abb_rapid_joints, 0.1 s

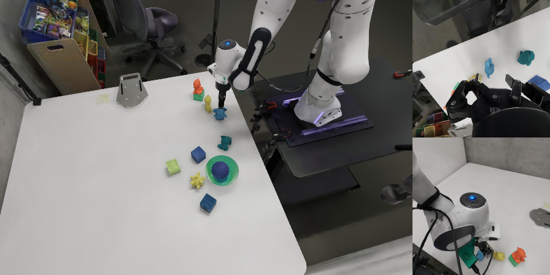R joints -17 20 -7 -148 8 168 -9, 390 -188 138, 0 0 -100, 37 93 0, 78. Camera 679 550 1040, -15 -52 -84, -96 27 0
MoveAbsJ [-16.9,20.3,-7.1,-148.4,8.4,168.3,-9.0], vmax, fine, tool0;
g_MoveTo 77.6;

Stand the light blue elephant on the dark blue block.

MoveAbsJ [-17.3,20.8,-6.8,-148.0,8.7,168.2,-9.1], vmax, fine, tool0;
g_MoveTo 76.7;
